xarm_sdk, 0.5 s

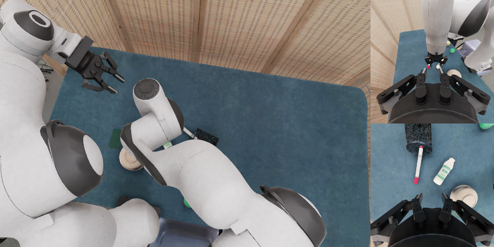R 362 268 106, -4 0 -100, -98 19 4, 56. L 409 409 298, -12 -76 -64, -99 16 0, 35. Camera 159 97 1021, 25 8 -96, 30 -96 0
right.set_servo_cartesian([361.5, 267.5, 106.0, 178.0, -0.6, -100.9])
right.set_gripper_position(557)
left.set_servo_cartesian([408.7, 409.5, 297.8, -179.8, -50.0, -99.4])
left.set_gripper_position(348)

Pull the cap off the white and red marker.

right.set_servo_cartesian([401.0, 233.9, 103.9, 179.3, 0.0, -110.0])
right.set_gripper_position(550)
left.set_servo_cartesian([408.8, 409.3, 297.8, -179.8, -50.0, -99.3])
